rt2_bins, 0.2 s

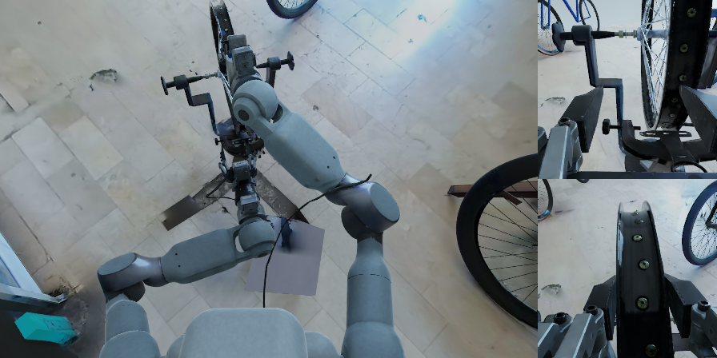R 802 69 668, 88 24 -42, 25 -97 -3, 37. L 607 71 480, 97 25 -8, 24 -97 -1, 63. Camera 73 -27 1507, 38 0 -92, -1 -100 0

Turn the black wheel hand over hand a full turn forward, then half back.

0 144 132 132 126 134 128 173 148 109 112 128 129 128 93
